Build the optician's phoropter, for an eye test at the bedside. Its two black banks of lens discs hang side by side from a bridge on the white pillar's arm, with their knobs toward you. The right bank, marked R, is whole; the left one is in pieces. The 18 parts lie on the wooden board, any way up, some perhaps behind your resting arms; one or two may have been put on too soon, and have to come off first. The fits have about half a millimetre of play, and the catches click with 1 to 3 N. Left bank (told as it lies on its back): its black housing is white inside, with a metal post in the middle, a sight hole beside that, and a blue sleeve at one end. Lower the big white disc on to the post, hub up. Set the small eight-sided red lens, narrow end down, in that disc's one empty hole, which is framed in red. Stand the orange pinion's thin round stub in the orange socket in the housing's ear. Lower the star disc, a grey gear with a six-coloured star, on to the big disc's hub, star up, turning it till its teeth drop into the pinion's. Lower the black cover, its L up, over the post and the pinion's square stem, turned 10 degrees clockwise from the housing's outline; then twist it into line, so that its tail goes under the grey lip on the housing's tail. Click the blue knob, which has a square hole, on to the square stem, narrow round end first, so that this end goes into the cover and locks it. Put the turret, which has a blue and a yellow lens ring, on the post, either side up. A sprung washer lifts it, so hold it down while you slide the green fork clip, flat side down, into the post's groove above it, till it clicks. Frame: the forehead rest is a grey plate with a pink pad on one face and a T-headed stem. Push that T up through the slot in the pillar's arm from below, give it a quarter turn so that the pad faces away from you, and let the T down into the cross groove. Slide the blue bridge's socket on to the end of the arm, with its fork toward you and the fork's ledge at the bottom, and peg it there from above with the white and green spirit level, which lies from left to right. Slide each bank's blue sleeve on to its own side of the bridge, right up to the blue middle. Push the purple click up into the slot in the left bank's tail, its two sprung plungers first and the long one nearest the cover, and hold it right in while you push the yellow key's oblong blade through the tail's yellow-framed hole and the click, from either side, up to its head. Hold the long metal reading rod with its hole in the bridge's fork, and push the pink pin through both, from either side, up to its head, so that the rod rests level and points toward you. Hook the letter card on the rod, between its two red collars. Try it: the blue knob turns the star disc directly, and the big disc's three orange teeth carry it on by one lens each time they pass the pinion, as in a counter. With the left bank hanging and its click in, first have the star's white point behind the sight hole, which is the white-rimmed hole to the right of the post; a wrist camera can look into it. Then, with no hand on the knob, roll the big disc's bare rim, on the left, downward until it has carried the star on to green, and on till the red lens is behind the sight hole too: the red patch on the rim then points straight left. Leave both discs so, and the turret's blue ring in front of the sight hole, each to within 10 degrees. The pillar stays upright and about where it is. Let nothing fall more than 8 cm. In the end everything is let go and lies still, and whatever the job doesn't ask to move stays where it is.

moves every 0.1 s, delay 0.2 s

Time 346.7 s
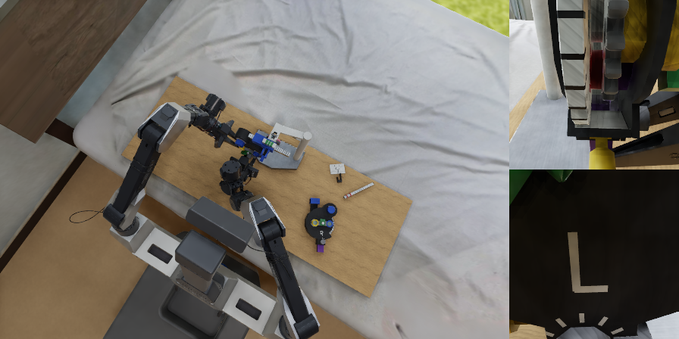C577 R499781332544544579588497453024 L488774337577550461456498410014

hold
L500500499
L498501499501502499490
L499500500503502498490
L500500501504501498490
R502501500 L501499501504500498490
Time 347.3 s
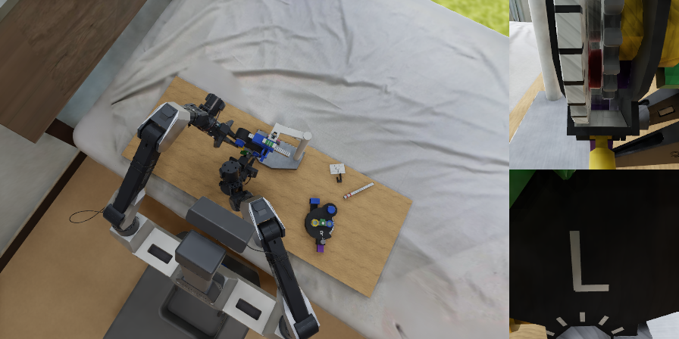C577 R499781332543544579588497453023 L487774337577550461455499411014

R502501500 L501498500504500498490
R502501500 L501497500502500499490
R502501500 L501496499500500500490
L500498498497500502490
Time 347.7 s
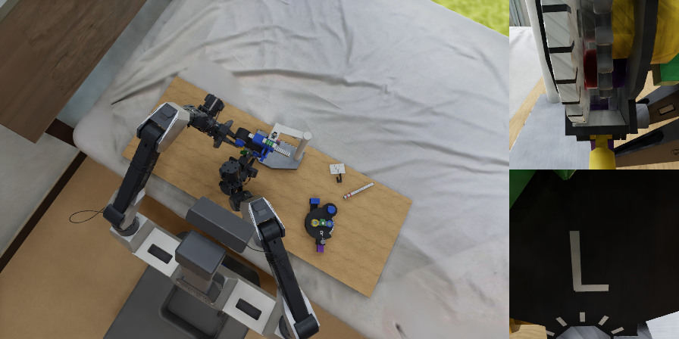C577 R499781332543543579588498453023 L487774337578549462455503411014

L499499497495500503490
R502501500 L500500497495500502490
R502501500 L500501497495500502490
R502501500 L500502497495501502490
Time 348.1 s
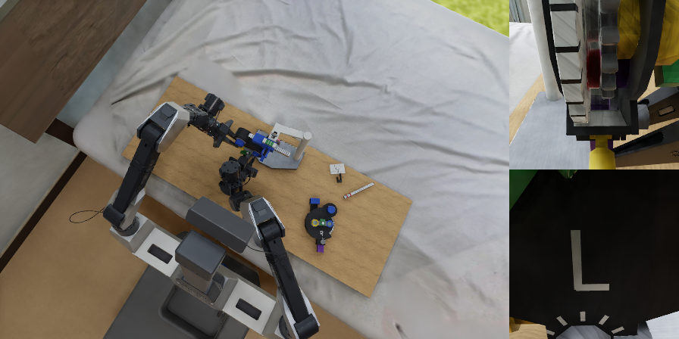C577 R499781333543543579589498454023 L487774337577550461455500411014

R502501500 L500503498496501501490
R502501500 L501503499498500500490
L500503500500500500490
L501501501503500500490
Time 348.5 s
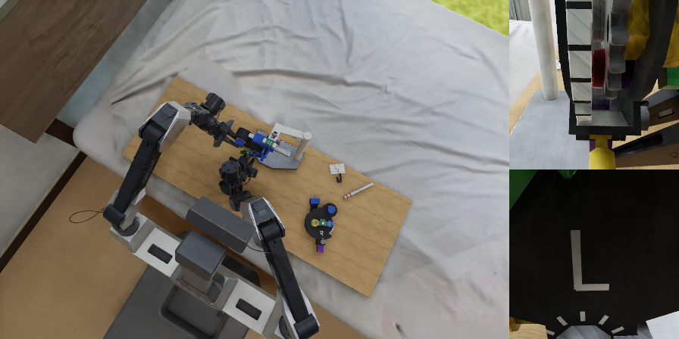C577 R499781332543544579588497453023 L487774337576549458454496411014

L501499502505500499490
L501497500506500498490
L501496499506500498490
L500498498501500500490
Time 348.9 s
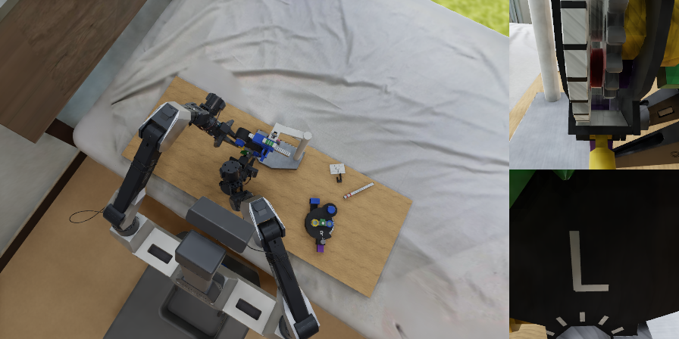C577 R499781333543544579588497453023 L487774338577549460454499411014

L500500497497500501490
L500501497497500501490
L500500498
L500500498
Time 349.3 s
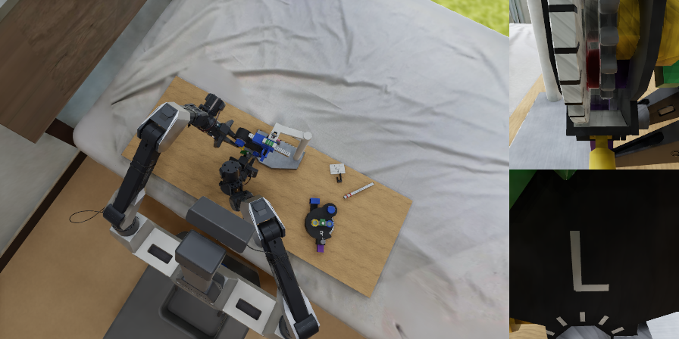C577 R499781333543544579588497453023 L487774337577550461455501411014

L500500498
L500500498
L500500498
L500500498
L500500498
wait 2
L502500499
L503501499500500501490
L504501499
L505501499
L505501499
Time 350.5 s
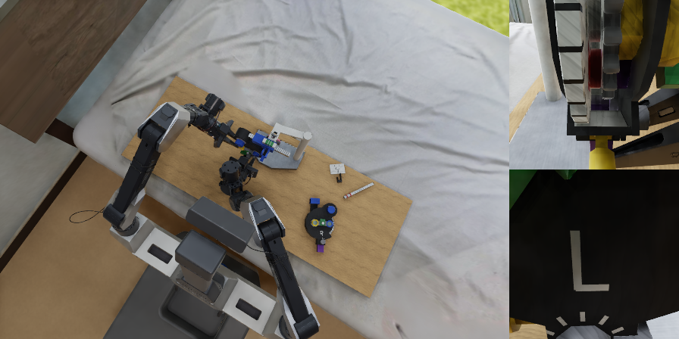C577 R499781332543544579588497453024 L487774337577550460455499411014

L506501498
L507502497
L508501496
L508501496
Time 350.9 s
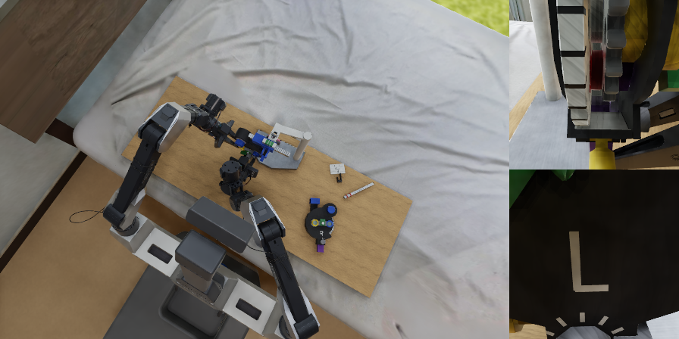C577 R499781332543544579588497453024 L488774337577550460455498411014

L508501496
R498500500 L507501496
R498499500 L500500500500500500490
R498499500
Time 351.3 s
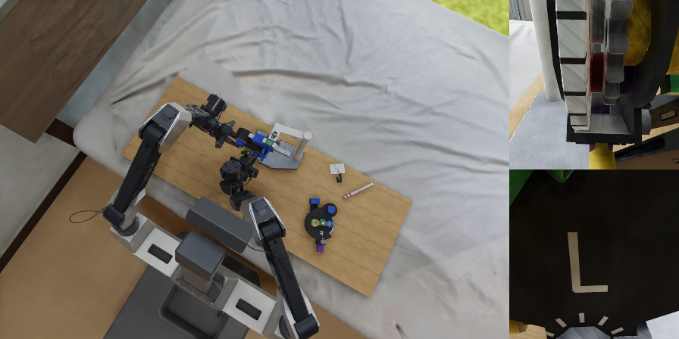C577 R500781332544544579588497453024 L489774337577550461456498410014

R498499500
hold
hold
L500500502502500500490
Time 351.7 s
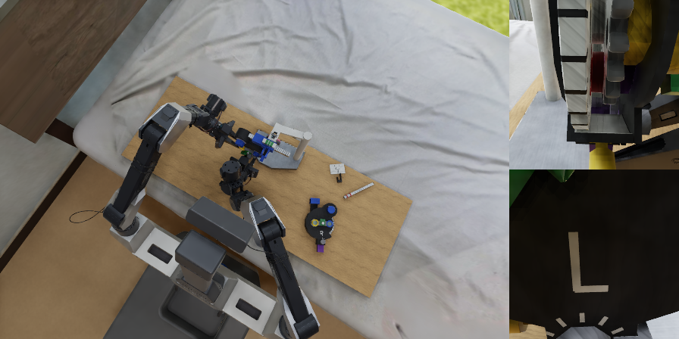C577 R500781332544544579588497453024 L488774337577550460456497410014

L499500504503500499490
L499500505504500499490
L499500505504499500490
L501500504503499500490
L503500502
L504500501
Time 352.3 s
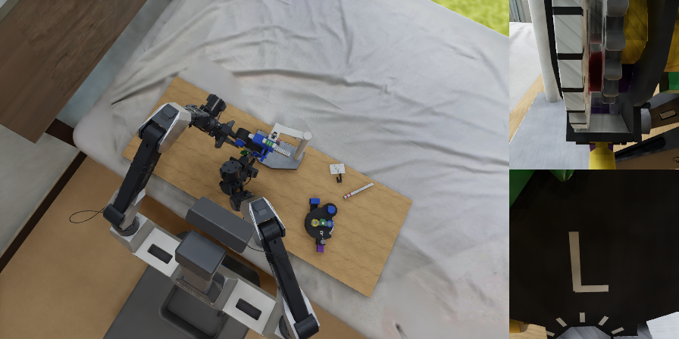C577 R499781332543544579588497453024 L488774337577550461455499411014

L506500500
L507500500
L508500499
L500500500500500500490
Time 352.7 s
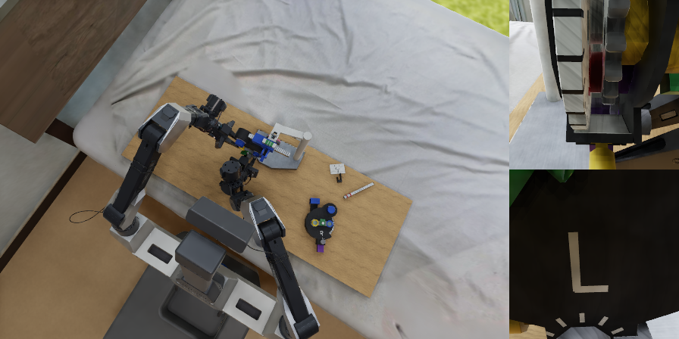C577 R499781332543544579588497453024 L489774337577550461456498410014

hold
hold
hold
hold
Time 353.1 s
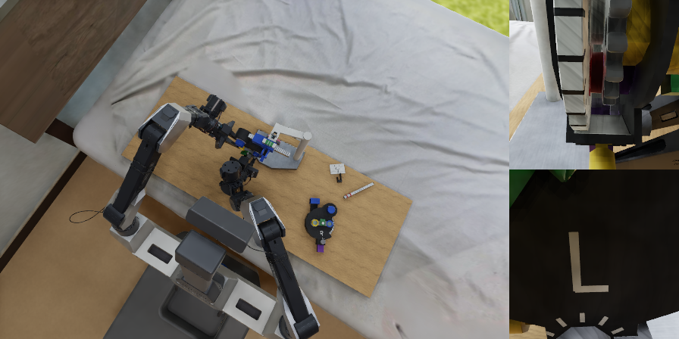C577 R499781332543544579588497453024 L489774337577550461456498410014

L500499504503501499490
L500498507504501498490
L501498507505500498490
L502498507507500497490
L502497507507500498490
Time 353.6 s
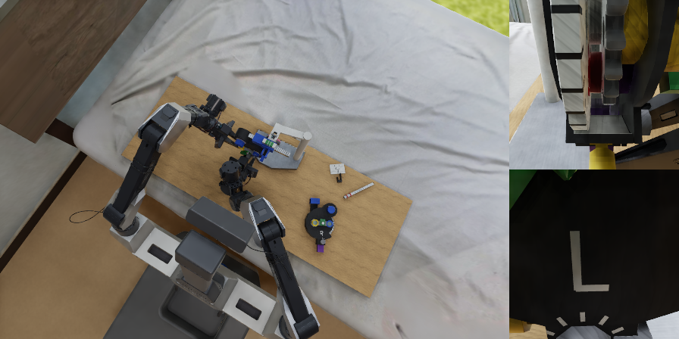C577 R499781332543544579588497453024 L488774337577550460455499411014

L501496506506499498490
L501495505504499499490
L501494505502499500490
L500497504500499501490
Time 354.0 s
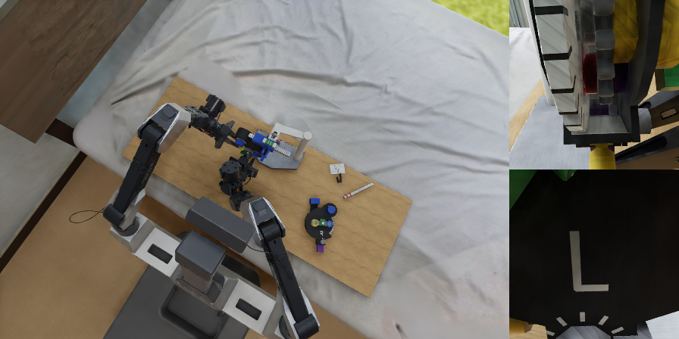C577 R499781333543544579588498453024 L488774337578549462454503411014

R502502500 L500498503498499502490
R501501500 L500499503497499502490
R502502500 L500500503497500502490
R501501500 L500501503498500501490
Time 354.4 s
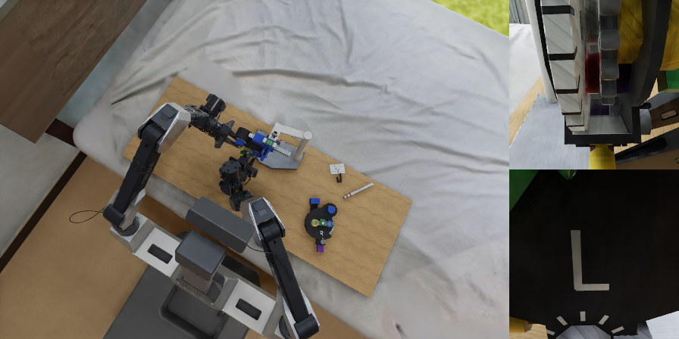C577 R499781333543544579589497454023 L488774337577550461455500411014

R501501500 L501501504498499500490
L501502505501499500490
L501502506503499500490
L501500507505499499490
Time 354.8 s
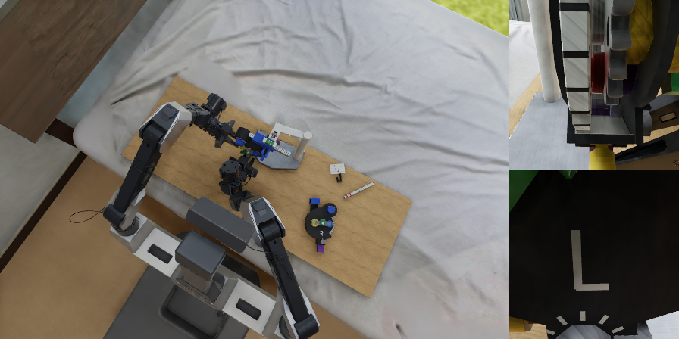C577 R499781333543544579588497453023 L488774337577549459455496411014

L502498507507500498490
L502496506508500497490
L501496504508499498490
L500497504504499499490
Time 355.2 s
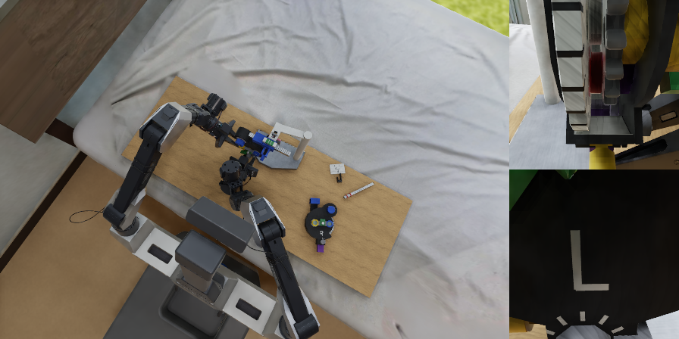C577 R499781333543544579588497453023 L489774337577549459454498411014

L499499503499499501490
L499500504
L500499504
L500499504
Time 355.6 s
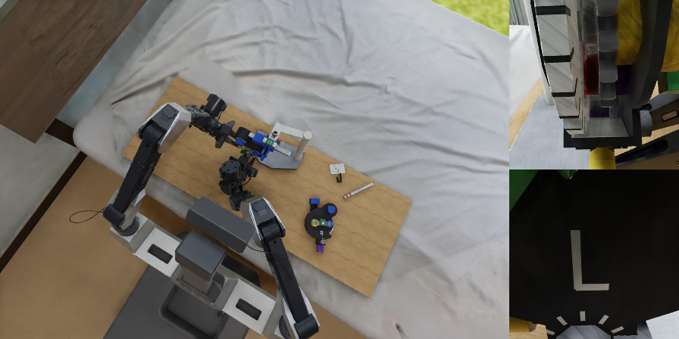C577 R499781333543544579588497453023 L489774337577549461454501411014

L500499504
L500499504
L500499504
L499499504
L499499504
L499500503
L500500503
L500500502
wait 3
L500501499
L500502497500500501490
L500503496
L499504496499500502490
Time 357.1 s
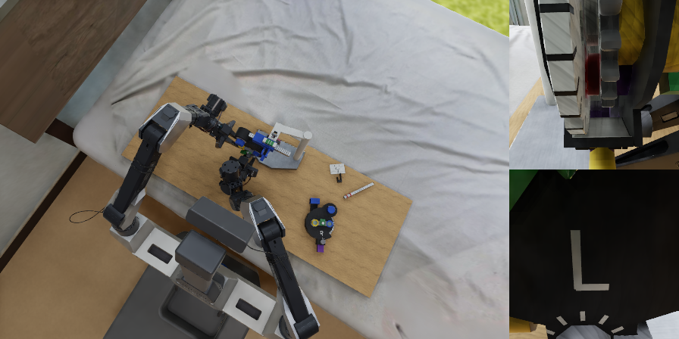C577 R499781333543544579588497453023 L489774337578549460454501411014

L500504497
L501504496
L502503495
L504503494
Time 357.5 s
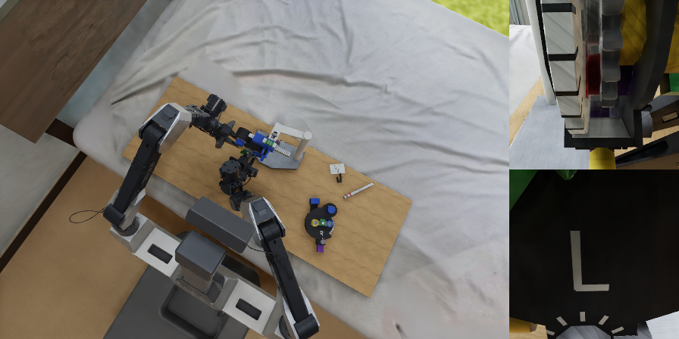C577 R499781333543544579588497453023 L489774337578549461455500411014

L505503494
L506503493
L505502493
L500500500500500500490
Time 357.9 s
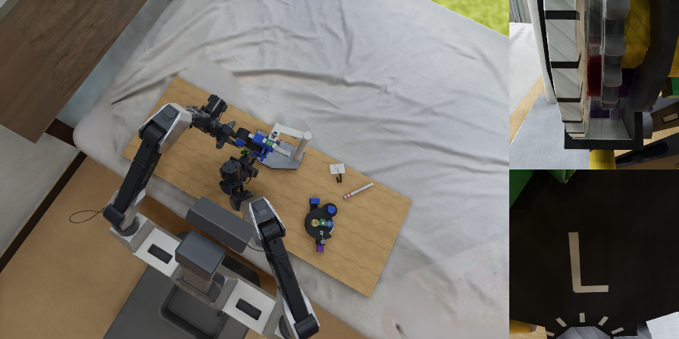C577 R500781333544544579588497453024 L489774337578550461455500410014

R498499500
R498499500
hold
L502500497
L503499496499501499490
L504499494
L505499492499503499490
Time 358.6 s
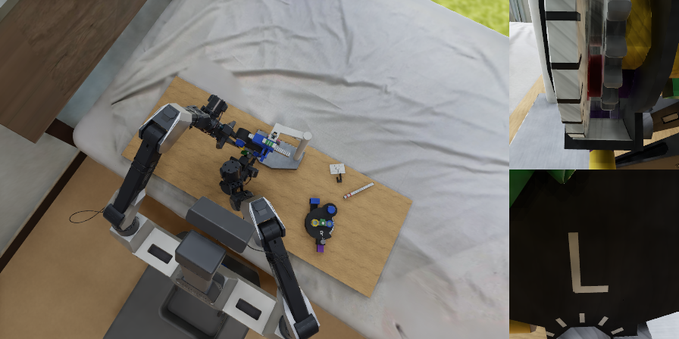C577 R500781333544544579588497453024 L490774337578550461456499410014

L506499490499503499490
L507498488498503499490
L508498487498504498490
L508498486498504498490
